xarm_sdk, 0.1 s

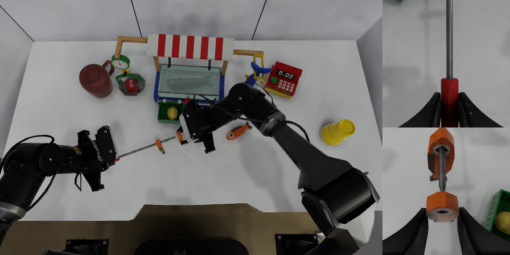R 316 19 102, -17 65 -74, 95 32 6, 28. L 248 214 122, 16 -27 -95, -94 -32 -6, 16. Camera 127 2 757, 31 -1 -95, -2 -100 0
right.set_servo_cartesian([316.2, 18.6, 102.5, 175.4, -42.1, 111.8])
right.set_gripper_position(237)
left.set_servo_cartesian([248.1, 213.9, 122.3, -176.1, -17.7, -72.2])
left.set_gripper_position(135)

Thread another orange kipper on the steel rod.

right.set_servo_cartesian([315.9, 22.6, 100.4, 175.3, -42.4, 112.0])
right.set_gripper_position(185)
left.set_servo_cartesian([248.1, 213.9, 122.4, -176.1, -17.7, -72.2])
left.set_gripper_position(0)
